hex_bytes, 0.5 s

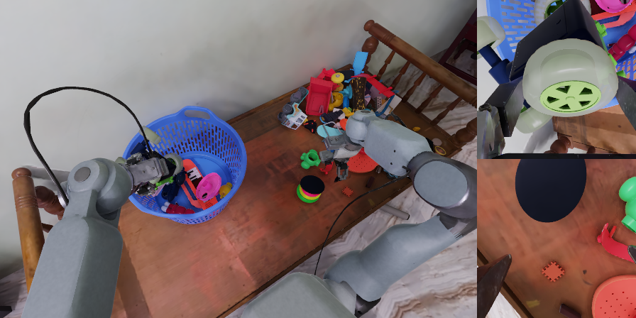R 383 902 472, 0 100 0, -11 0 99, 101. L -262 643 332, -7 85 53, 34 52 -78, 71. Camera 1081, 0 86 51, 100 0 0

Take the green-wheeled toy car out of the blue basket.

80080080080080080000C235A2265779F71584DB4C
